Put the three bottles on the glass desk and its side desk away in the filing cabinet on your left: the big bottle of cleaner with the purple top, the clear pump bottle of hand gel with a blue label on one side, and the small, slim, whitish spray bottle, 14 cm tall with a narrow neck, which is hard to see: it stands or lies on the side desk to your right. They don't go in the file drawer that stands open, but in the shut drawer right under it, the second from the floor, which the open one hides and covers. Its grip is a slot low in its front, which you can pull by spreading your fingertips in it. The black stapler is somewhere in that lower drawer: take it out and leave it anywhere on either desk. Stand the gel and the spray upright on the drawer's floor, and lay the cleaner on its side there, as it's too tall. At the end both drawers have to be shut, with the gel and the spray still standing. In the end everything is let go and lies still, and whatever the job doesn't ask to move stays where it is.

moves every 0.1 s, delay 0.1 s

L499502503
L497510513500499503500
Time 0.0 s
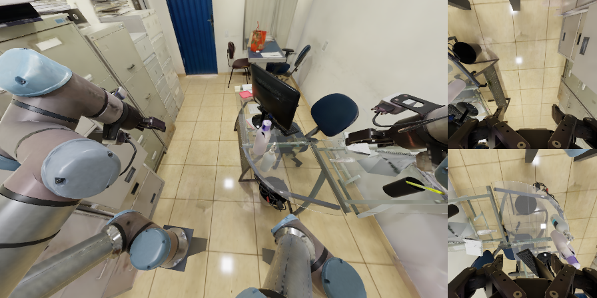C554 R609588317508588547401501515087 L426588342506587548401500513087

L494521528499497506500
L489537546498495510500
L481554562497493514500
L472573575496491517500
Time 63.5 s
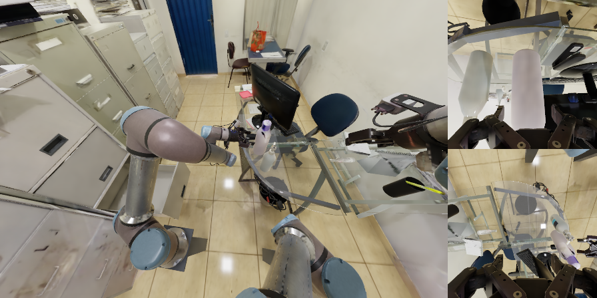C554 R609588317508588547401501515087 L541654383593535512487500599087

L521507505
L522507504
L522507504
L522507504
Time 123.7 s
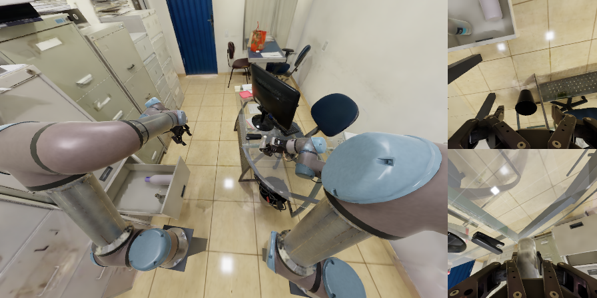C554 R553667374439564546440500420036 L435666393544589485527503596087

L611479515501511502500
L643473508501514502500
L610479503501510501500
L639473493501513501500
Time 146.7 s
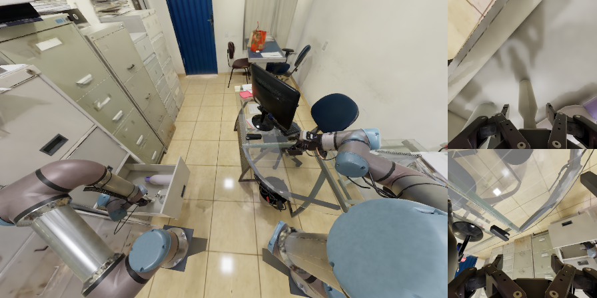C554 R574638358439564546440500420087 L333761323531591529433500574070

L500501500
L500500500
L500500500
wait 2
L498494498
L496489496
L491475492
L486461489
L481445484
L478433480
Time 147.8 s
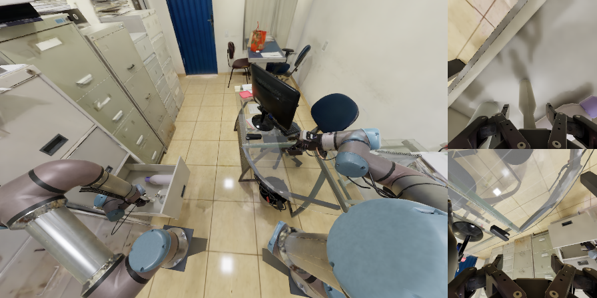C554 R574638358439564546440500420087 L332756321531591529433500574070

L485422480
L493414481
L509411485
L512431489
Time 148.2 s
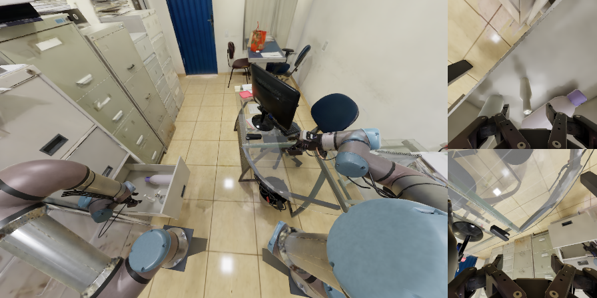C554 R574638358439564546440500420087 L328739317531591529433500574070

L522431493
L529431495
L536424497
L541418497
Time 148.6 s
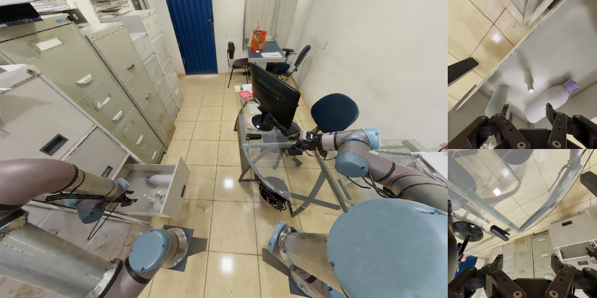C554 R574638358439564546440500420087 L332722315531591529433500574070

L533436498
L535435498500499501500
L536435500500495505500
L540430502501491510500
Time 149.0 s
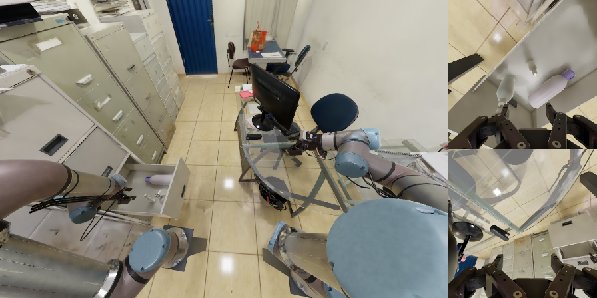C554 R574638358439564546440500420087 L341704314531591529432499574070

L540433503501486516500
L539438505501483520500
L535446506501480523500
L531453507502479524500
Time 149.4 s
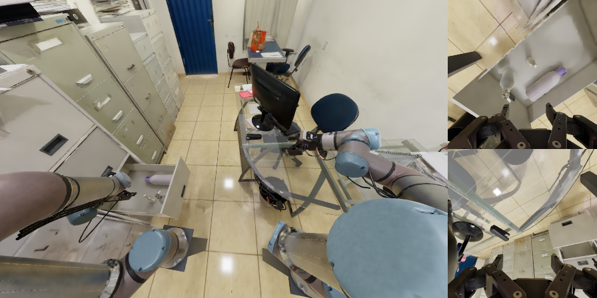C554 R574638358439564546440500420087 L350689315517594531426491567070

L528459507502478525500
L526464507503478525500
L524466507503478525500
L523467508503478525500
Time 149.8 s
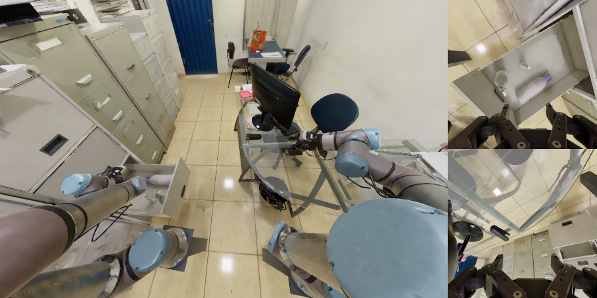C554 R574638358439564546440500420087 L357679317492594532419475553070

L523468508503478526517
L523468508502478526517
L523468507502478526517
L523468508503478526517
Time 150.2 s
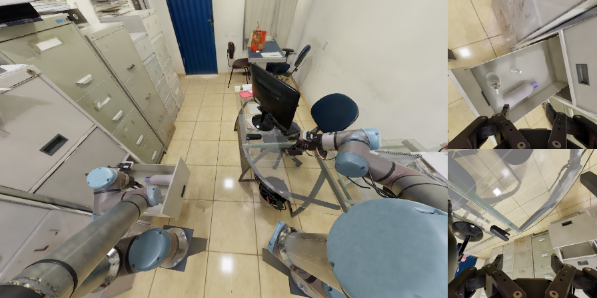C554 R574638358439564546440500420087 L363671319467590529418458538077

L523467508503478526500
L523467508503479526500
L523466508503479527500
L523464509503479527500
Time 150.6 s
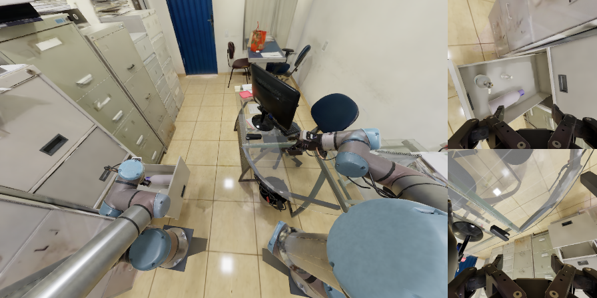C554 R574638358439564546440500420087 L368664320444580520423441522087

L522465509503480526500
L522466508503482524500
L518472507502485520500
L515478506502489516500
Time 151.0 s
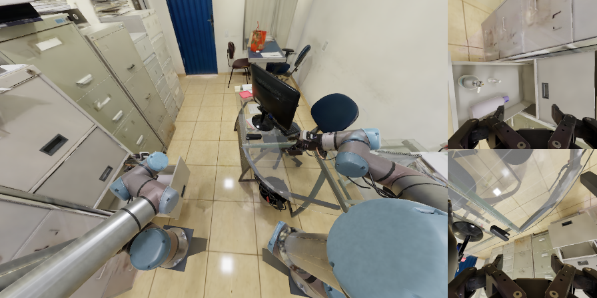C554 R574638358439564546440500420087 L374657322426566510434425509087

L510485504501493510500
L506491503501496506500
L503495502500498503500
L502497501
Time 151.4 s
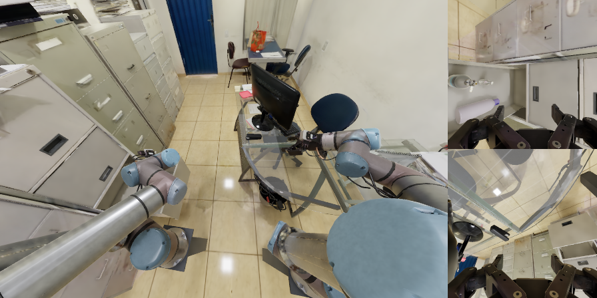C554 R574638358439564546440500420087 L376653323419558504442419503087

L501498501
L501498501
hold
hold
